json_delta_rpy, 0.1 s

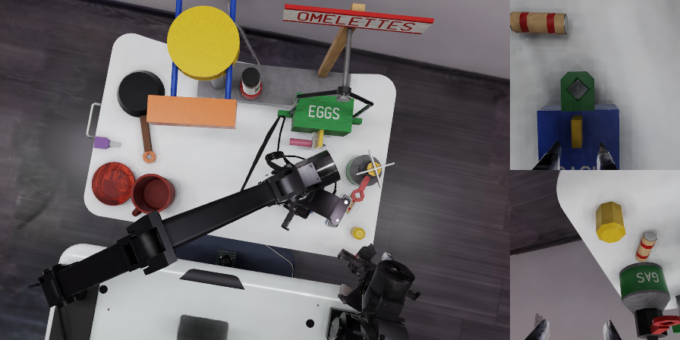R 175 -343 128, 47 -18 -86, 36 93 0, 34. L 264 -192 59, -14 -36 -92, -94 34 0, 25. Camera 262 -67 999, 5 1 -100, 16 -99 0

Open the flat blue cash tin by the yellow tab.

{"left": {"position": {"x": -0.9, "y": -1.4, "z": -5.8}, "rotation": {"roll": 0.2, "pitch": 0.1, "yaw": 0.0}}}
